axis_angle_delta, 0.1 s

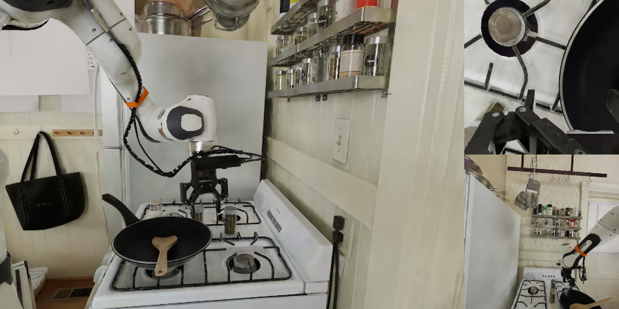R 512 -23 117, -1 -13 -99, -97 24 -2, 76. Camera 76 -650 438, 64 75 -18, 77 -64 3

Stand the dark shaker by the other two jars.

position: 3.8 1.3 -0.1; rotation: 0.65 0.23 0.73 4.6; gripper: 7.6
